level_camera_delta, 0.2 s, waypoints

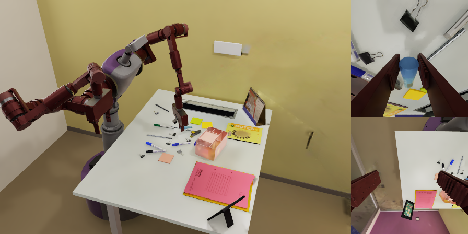R -344 862 1191, 0 100 1, 34 -1 94, 92. L 41 1232 1669, 10 99 6, -37 -2 93, 27. Camera 1279, 0 56 83, 100 0 0

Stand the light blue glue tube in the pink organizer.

R500500500500500500500 L505496510501489503473
